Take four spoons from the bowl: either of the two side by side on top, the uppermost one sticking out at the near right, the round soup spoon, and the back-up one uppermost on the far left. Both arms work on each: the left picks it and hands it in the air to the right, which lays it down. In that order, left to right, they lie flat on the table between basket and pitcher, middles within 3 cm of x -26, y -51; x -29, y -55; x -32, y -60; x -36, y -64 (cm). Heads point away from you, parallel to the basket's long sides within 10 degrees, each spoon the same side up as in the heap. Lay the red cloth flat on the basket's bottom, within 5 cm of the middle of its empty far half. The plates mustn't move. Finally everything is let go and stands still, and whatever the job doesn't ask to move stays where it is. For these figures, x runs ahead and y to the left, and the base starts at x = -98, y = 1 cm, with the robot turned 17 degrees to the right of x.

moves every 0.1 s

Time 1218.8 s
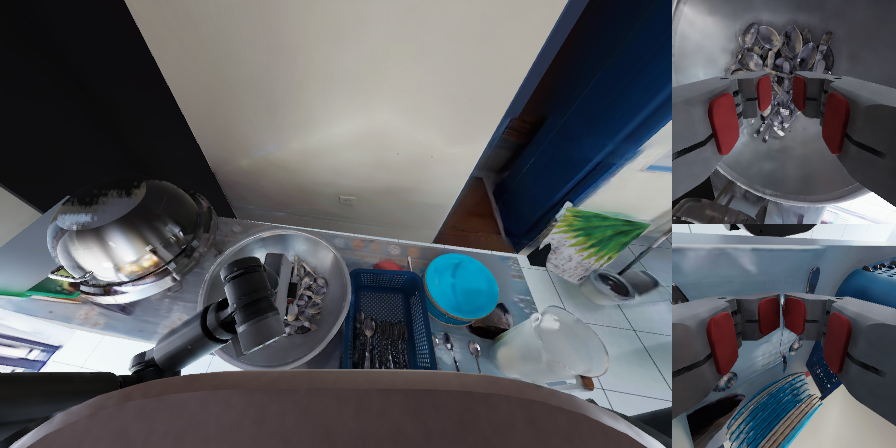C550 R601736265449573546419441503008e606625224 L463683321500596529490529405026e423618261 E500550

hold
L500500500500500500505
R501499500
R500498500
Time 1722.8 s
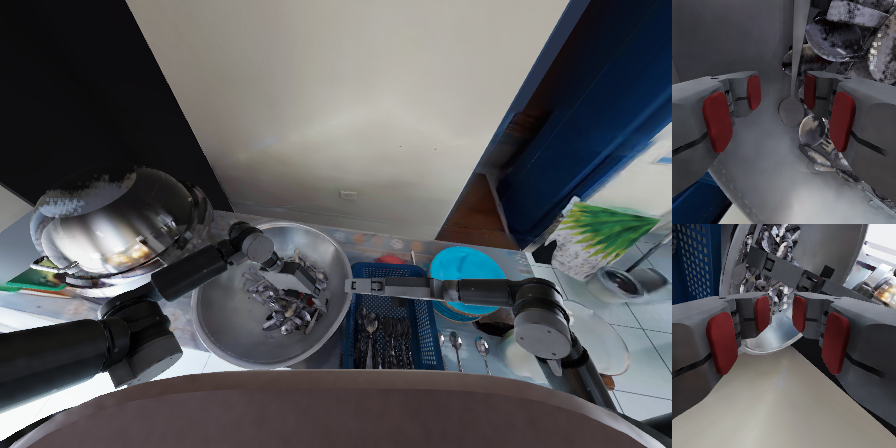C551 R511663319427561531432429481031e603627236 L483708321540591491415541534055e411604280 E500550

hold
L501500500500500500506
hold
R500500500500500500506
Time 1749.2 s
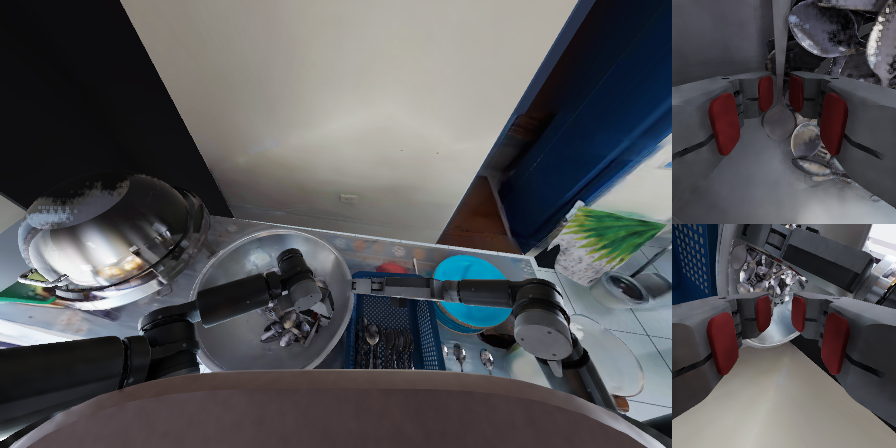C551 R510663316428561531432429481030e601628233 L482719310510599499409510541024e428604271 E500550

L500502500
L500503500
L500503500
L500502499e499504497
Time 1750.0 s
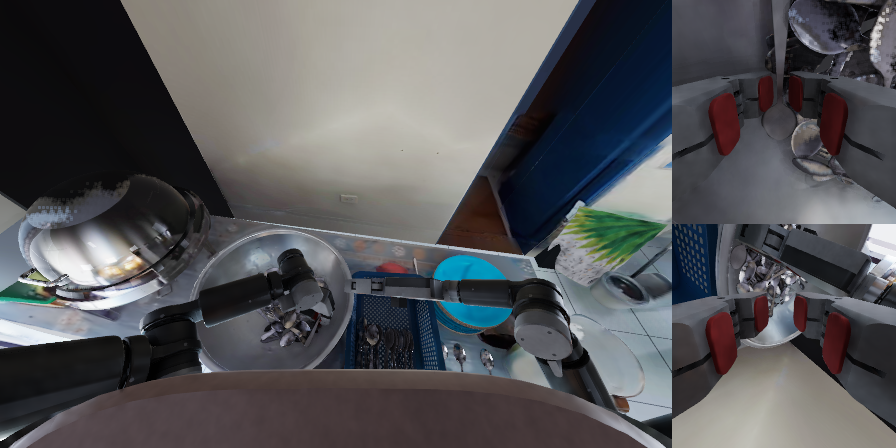C551 R510663316428561531432429481034e601628233 L482720311510599499410510542024e429603270 E500550

L500499500
hold
hold
hold
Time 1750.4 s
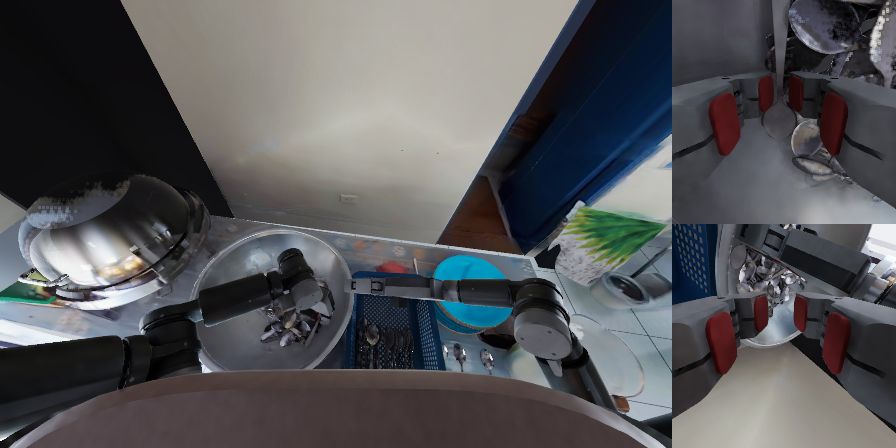C551 R510663316428561531432429481035e601628233 L482720311510599499410510541024e429603271 E500550

hold
hold
R500500500500500500505
hold
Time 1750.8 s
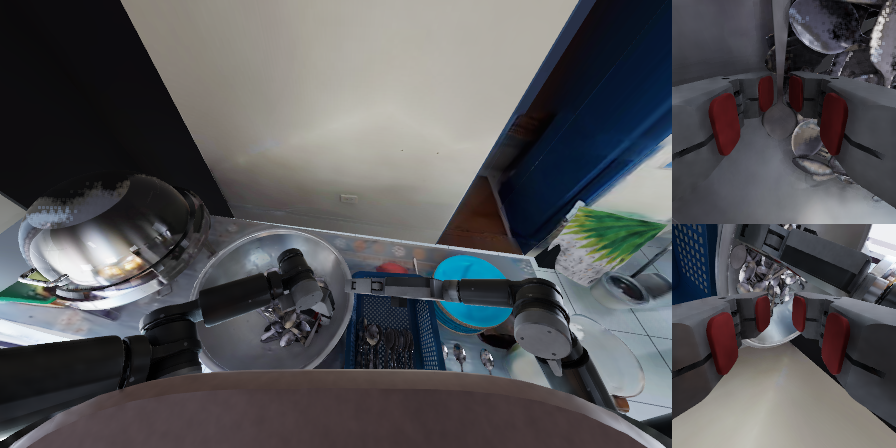C551 R510663316428561531432429481031e601628233 L482720311511599499410510541024e429603270 E500550

hold
R500500500500500500507
hold
hold
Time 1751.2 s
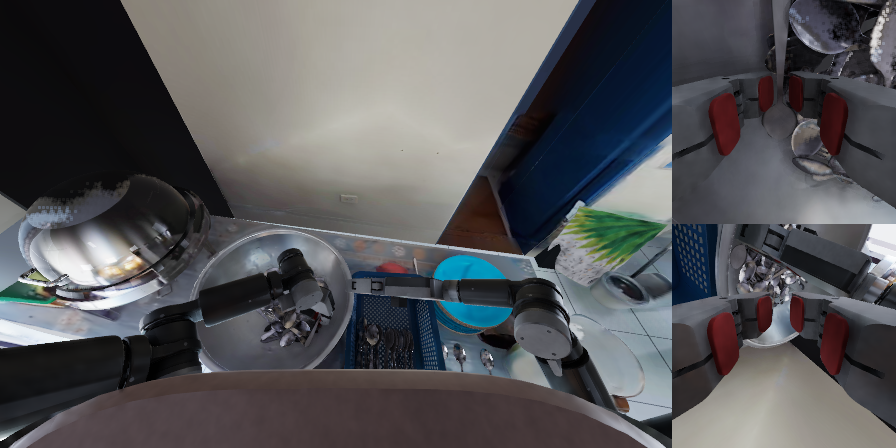C551 R510663316428561531432429481030e601628233 L482720311511599499409510541024e429603270 E500550

R500500500500500500507
hold
hold
R500500500500500500505
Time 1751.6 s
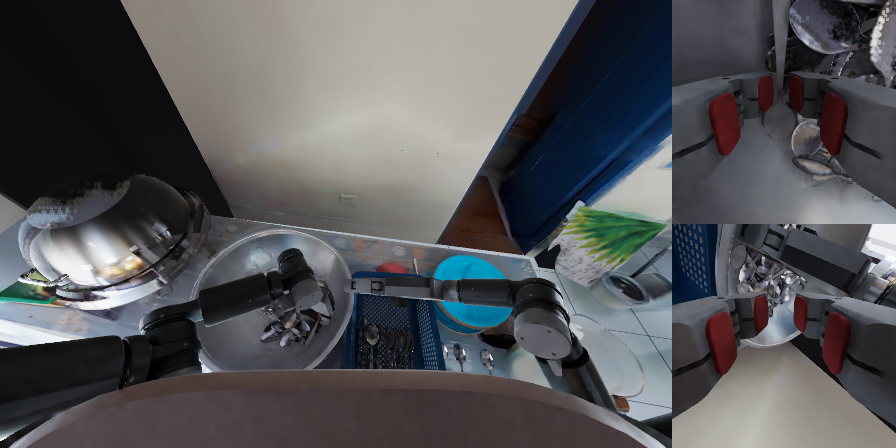C551 R510663316427561531432429481034e601628233 L482720311511599499409510541024e429603270 E500550

hold
hold
R501500500500500500505
R500500500
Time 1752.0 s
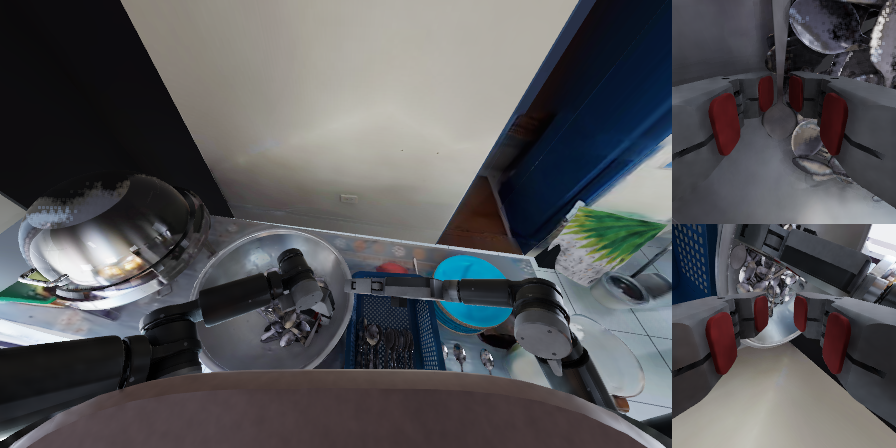C551 R510663316427561531432429481031e601628233 L482720311511599499409510541024e429603270 E500550

hold
hold
hold
hold
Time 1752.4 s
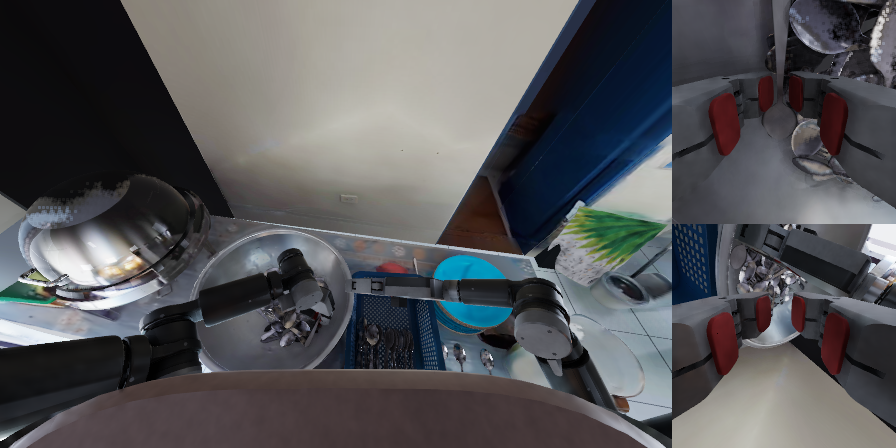C551 R510663316427561531432429481031e601628233 L482720311511599499409510541024e429603270 E500550

hold
hold
hold
hold
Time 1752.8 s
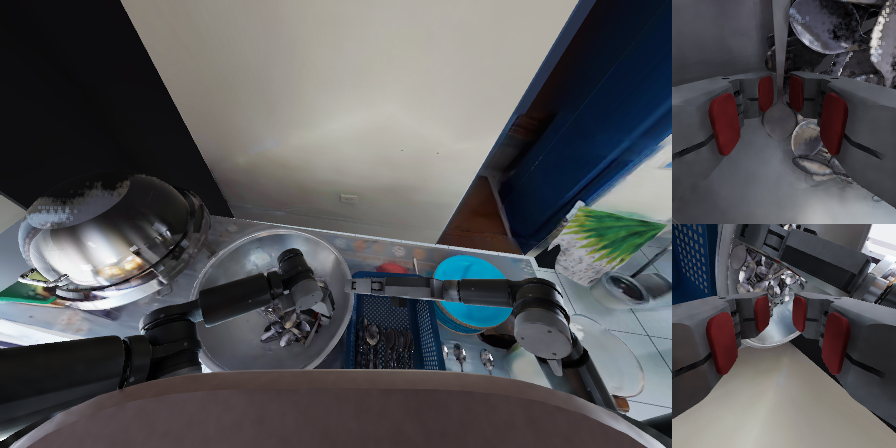C551 R510663316427561531432429481033e601628233 L482720311511599499409510541024e429603270 E500550

hold
hold
hold
R500501499500500500505
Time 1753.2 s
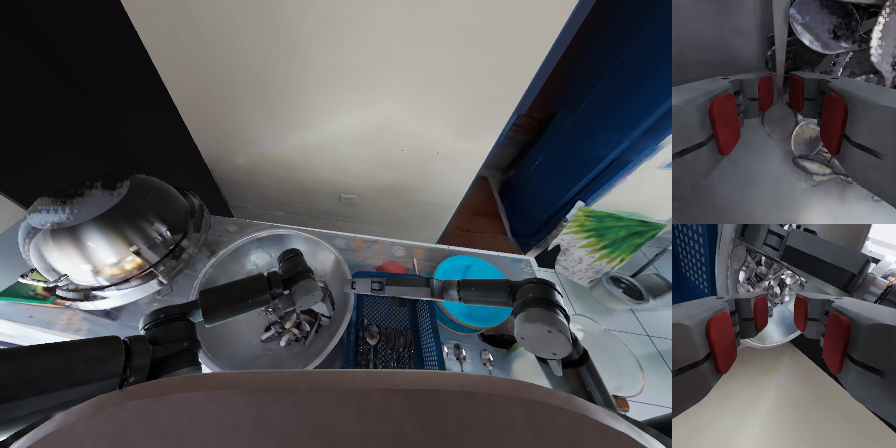C551 R510663316427561531432429481033e601628233 L482720311511599499409510541024e429603270 E500550

hold
R500500500
R500500500500500500507
hold
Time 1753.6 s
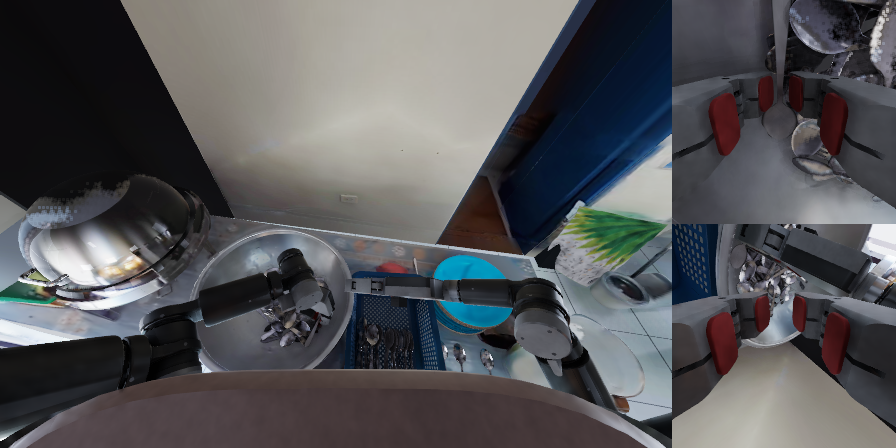C551 R510663316428561531432429481032e601628233 L482720311511599499409510541024e429603270 E500550

hold
R500500500500500500507
hold
hold
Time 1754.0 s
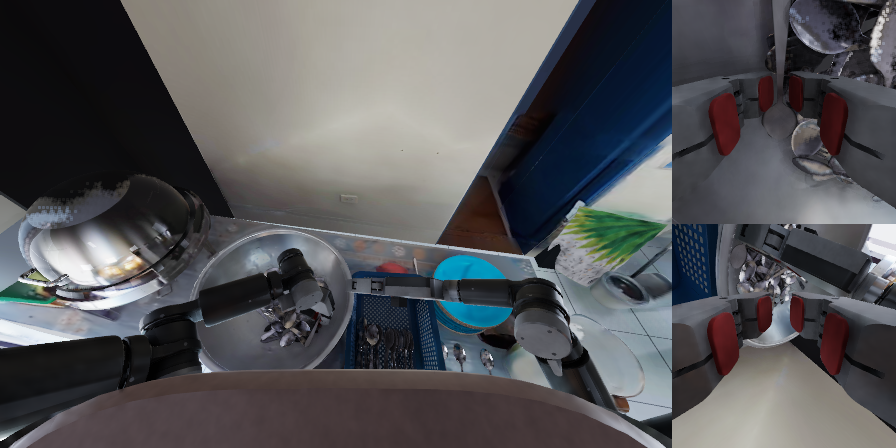C551 R510663316428561531432429481030e601628233 L482720311511599499409510541024e429603270 E500550

R501500500500500500507 L500499500
hold
L499499499
L499500498e495507496
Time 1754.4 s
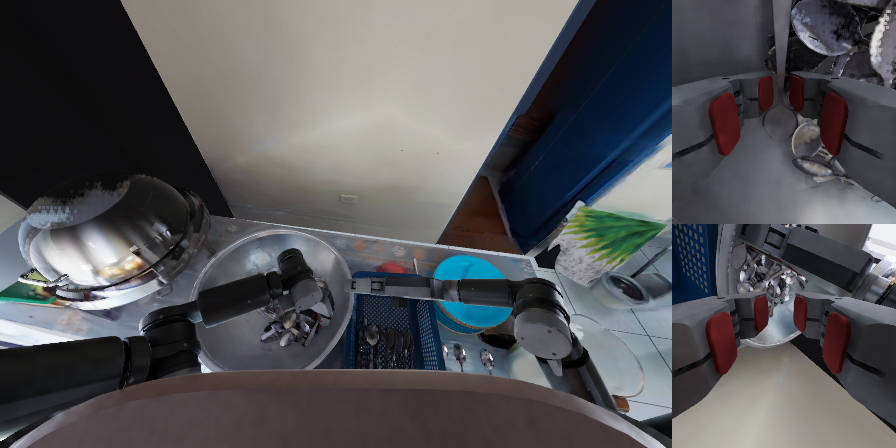C551 R510663316428561531432429481035e601628233 L482720310511599499409510541024e429604270 E500550

L499500498
L499500498e496506497
L499500498
hold
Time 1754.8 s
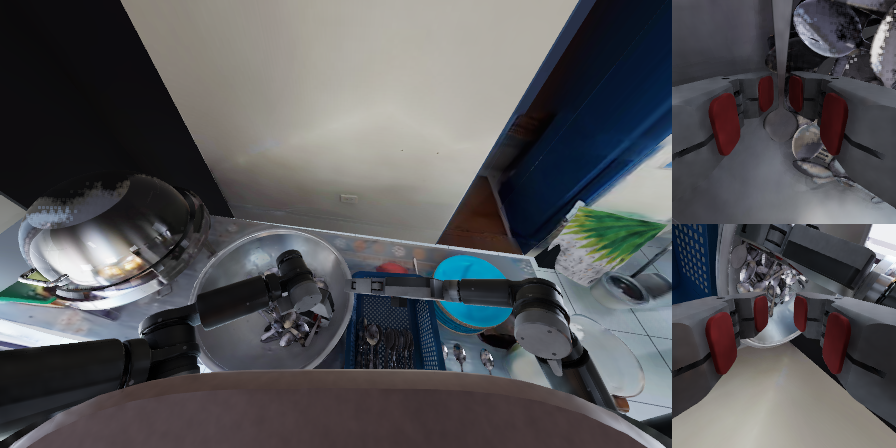C551 R510663316428561531432429481031e601628233 L482720309511599499409510541024e428605269 E500550

L500500498
L499500498e496506496
L499500498
hold
